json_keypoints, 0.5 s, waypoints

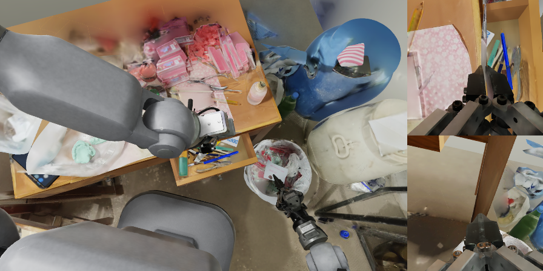R 300 -304 -140, 71 47 -53, 66 -71 24, 0. L 349 -81 56, 23 -30 -93, -91 -40 -10, 5. Camera 192 -81 769, 20 5 -98, 24 -97 0
{"right": {"points": [215.6, -361.1, -77.3, 293.8, -297.2, -142.9, 306.9, -311.5, -138.1]}, "left": {"points": [320.6, -45.3, 167.2, 337.3, -86.1, 54.9, 360.1, -76.1, 57.4]}}

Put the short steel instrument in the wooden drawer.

{"right": {"points": [160.1, -271.9, -23.4, 241.8, -197.8, -71.7, 254.2, -213.5, -70.8]}, "left": {"points": [283.2, -76.7, 79.9, 308.9, -113.3, -31.9, 326.1, -103.3, -29.5]}}
